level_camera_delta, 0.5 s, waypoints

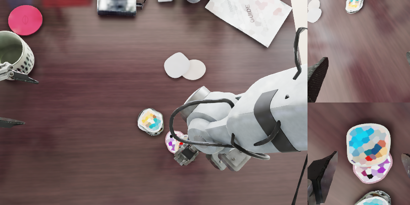R 153 827 101, -1 100 0, -68 -1 -73, 71. L -198 700 171, 71 71 3, -32 35 -88, 83. Camera 872, 8 97 24, 100 -8 0

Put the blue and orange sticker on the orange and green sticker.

R499531501500500500501 L500499500500500500501
